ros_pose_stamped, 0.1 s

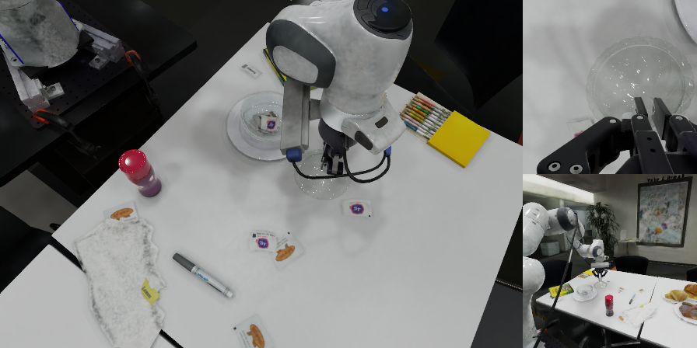R 682 200 62, -1 0 -100, -58 81 1, 15. Camera 801 -134 653, -30 34 -89, 74 67 1
pose: {position: {x: 0.6821, y: 0.1997, z: 0.0616}, orientation: {x: 0.305, y: -0.952, z: -0.004, w: 0.005}}
gripper: {position: 0.0148}

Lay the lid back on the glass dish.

pose: {position: {x: 0.6801, y: 0.2050, z: 0.1147}, orientation: {x: 0.309, y: -0.951, z: -0.005, w: 0.004}}
gripper: {position: 0.0002}
